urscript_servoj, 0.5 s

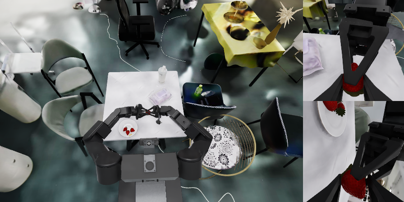R joints -38 29 51 -88 57 19 -43, 457 -9 134, 13 93 -34, 5 33 94, 40. L joints 44 -29 -55 78 48 -45 -17, 457 3 137, 13 -93 -33, -99 -13 0, 28. Camera -149 2 1307, 52 -3 -85, -4 -100 1
servoj([-0.6679, 0.5070, 0.8884, -1.5409, 0.9930, 0.3351, -0.7473]) # right
rq_move(154) # right
servoj([0.7612, -0.5016, -0.9619, 1.3545, 0.8416, -0.7937, -0.2974]) # left
rq_move(184) # left

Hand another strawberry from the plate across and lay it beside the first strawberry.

servoj([-0.6718, 0.5070, 0.8918, -1.5395, 0.9956, 0.3432, -0.7463]) # right
rq_move(195) # right
servoj([0.7612, -0.5024, -0.9612, 1.3556, 0.8416, -0.7937, -0.2974]) # left
rq_move(196) # left
